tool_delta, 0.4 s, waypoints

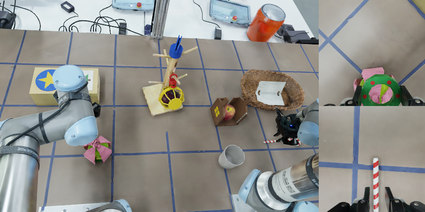R 686 904 406, 0 100 0, -14 0 99, 25. L -158 788 346, 1 100 0, 62 -1 78, 56. Camera 954, 12 86 50, 99 -14 0

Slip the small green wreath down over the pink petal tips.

R500500500500500500501 L447492499500500489459
